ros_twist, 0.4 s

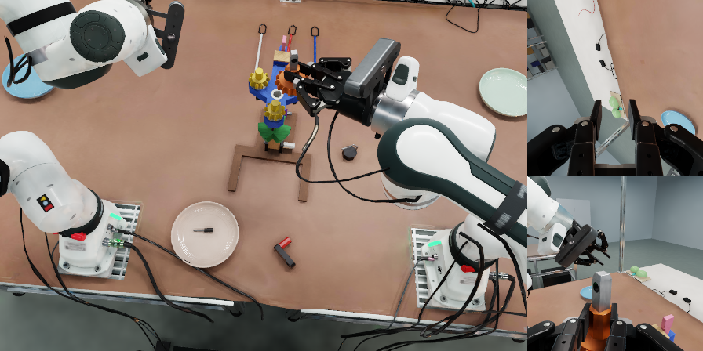R 186 -7 557, 50 84 -20, 86 -51 -2, 25. L 350 322 502, 75 13 -65, -66 23 -72, 32. Camera -283 21 1153, 39 2 -92, 8 -100 1

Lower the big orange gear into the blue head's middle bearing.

right_twist: {linear: {x: 0.016, y: 0.043, z: -0.015}, angular: {x: 0.04, y: -0.08, z: 0.00}}
right_gripper: {position: 0.000}
left_twist: {linear: {x: 0.000, y: 0.000, z: 0.000}, angular: {x: 0.00, y: 0.00, z: 0.00}}
left_gripper: {position: 0.032}
